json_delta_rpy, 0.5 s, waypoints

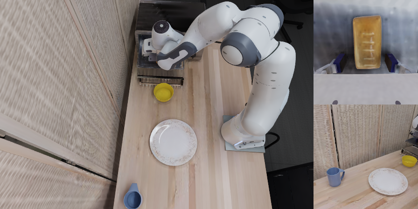R 439 -388 138, 3 -20 -98, -100 -7 -1, 78. Camera 408 351 1084, 3 -42 -91, -100 -6 0

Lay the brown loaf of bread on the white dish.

{"arm": {"position": {"x": -1.8, "y": -3.5, "z": 1.3}, "rotation": {"roll": -0.5, "pitch": 0.9, "yaw": 0.8}, "grip": 1.00}}
